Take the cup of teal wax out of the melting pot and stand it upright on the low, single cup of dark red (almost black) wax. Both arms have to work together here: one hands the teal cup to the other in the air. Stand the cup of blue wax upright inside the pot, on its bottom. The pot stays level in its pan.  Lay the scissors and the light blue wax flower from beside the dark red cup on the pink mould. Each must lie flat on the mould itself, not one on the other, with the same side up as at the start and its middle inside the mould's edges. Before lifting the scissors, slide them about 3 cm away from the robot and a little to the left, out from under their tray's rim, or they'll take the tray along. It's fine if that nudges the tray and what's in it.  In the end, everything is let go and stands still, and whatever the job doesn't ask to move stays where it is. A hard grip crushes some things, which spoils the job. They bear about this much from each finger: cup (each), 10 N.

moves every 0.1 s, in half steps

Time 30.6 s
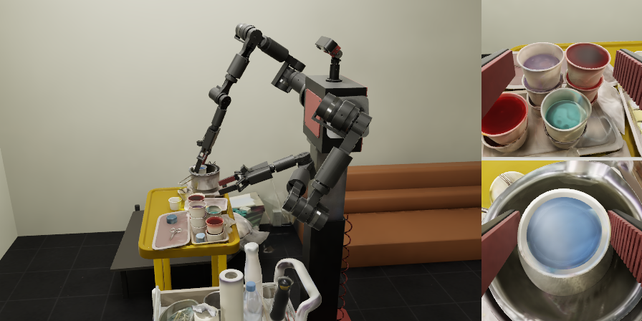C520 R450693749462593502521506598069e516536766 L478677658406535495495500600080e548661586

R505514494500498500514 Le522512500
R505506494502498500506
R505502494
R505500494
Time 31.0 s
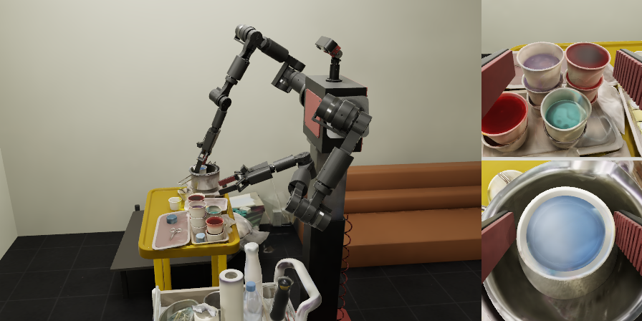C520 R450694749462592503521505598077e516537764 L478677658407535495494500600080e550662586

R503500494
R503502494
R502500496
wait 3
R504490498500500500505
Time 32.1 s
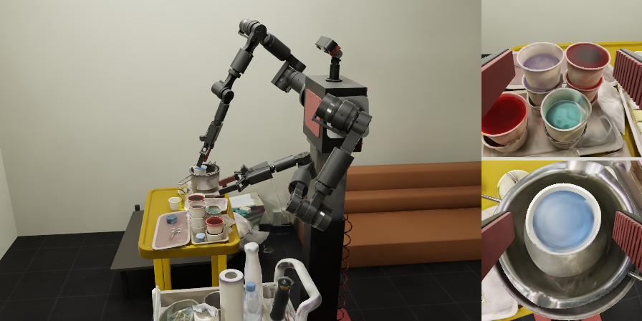C520 R454685749462593503520506598080e521529768 L478677658406535495495500600080e551662586

R524426523500500500506
R518446518500500500505
R511466511
R504484504
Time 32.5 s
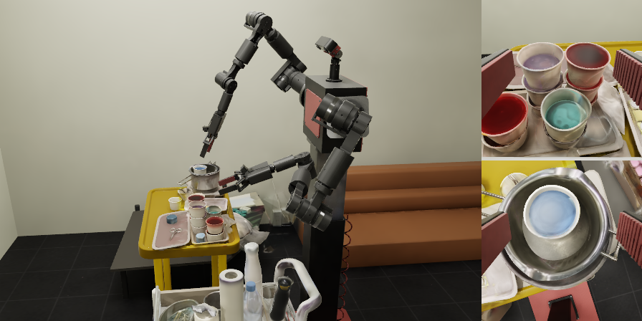C520 R457675752463593503520505598084e527522773 L478677658406535495495500600080e551662586

R500494502
hold
hold
hold
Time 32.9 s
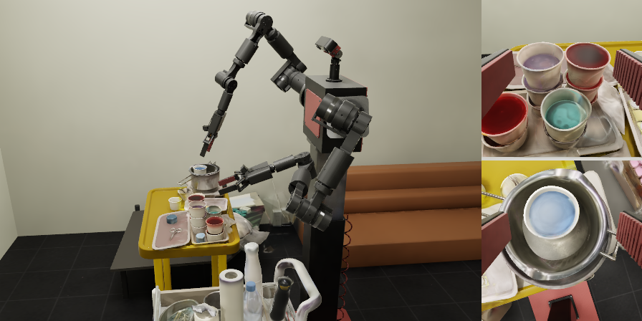C520 R457675752463593503520505598084e528521774 L478677658406535495495500600080e551662586

hold
hold
hold
hold
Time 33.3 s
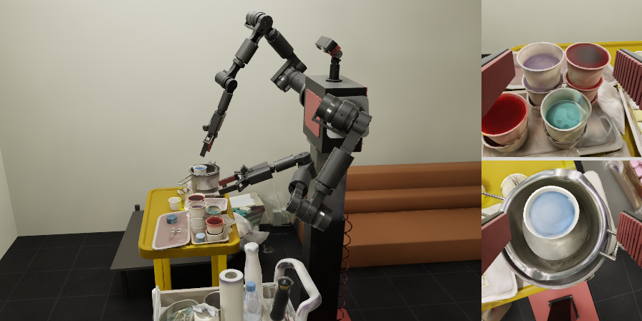C520 R457675752463593503520505598084e528521774 L478677658406535495495500600080e551662586

hold
hold
hold
hold
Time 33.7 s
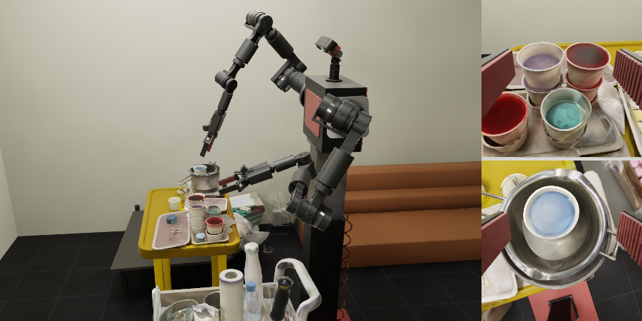C520 R457675752463593503520505598084e528521774 L478677658406535495495500600080e551662586

done
